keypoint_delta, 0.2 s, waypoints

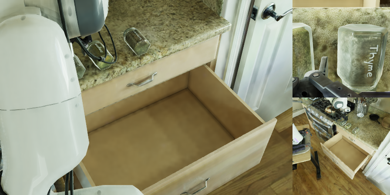R -237 792 871, 1 100 -3, -87 -1 -50, 88. Camera 852, 0 74 67, 100 0 0

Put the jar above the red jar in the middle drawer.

R499517499497498503503501510
